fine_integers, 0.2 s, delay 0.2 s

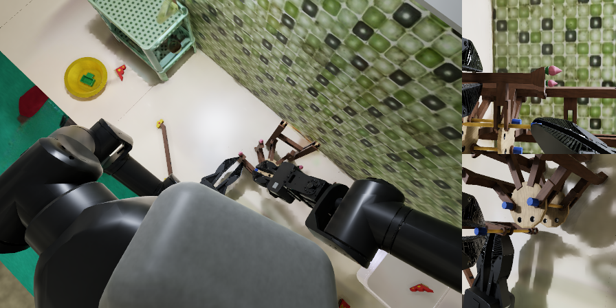R 256 23 151, -7 50 -86, -99 -13 0, 9. L 251 82 73, 100 -5 0, -5 -100 -1, 12. Camera 160 37 851, 11 10 -99, 67 -74 0
25640,2300,15070,-20635,18036,5638,885,25070,8236,7342,22019,-671,22058,1170

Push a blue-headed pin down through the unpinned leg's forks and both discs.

25638,2321,18917,-20627,18028,5673,0,25068,8228,7346,22019,-671,22058,0
